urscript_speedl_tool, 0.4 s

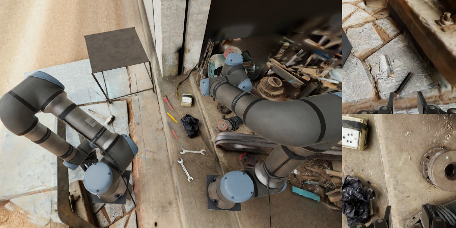R 300 883 624, 0 100 0, 100 0 7, 45. L -479 1193 235, 8 71 -70, -99 1 -11, 34. Camera 1073, 1 87 50, 100 -2 0

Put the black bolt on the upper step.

speedl(in_tool([0.000, 0.000, 0.000, 0.00, 0.00, 0.00]), a=5) # right
rq_move(126) # right
speedl(in_tool([-0.003, -0.009, 0.037, -0.19, 0.00, 0.19]), a=5) # left
rq_move(156) # left
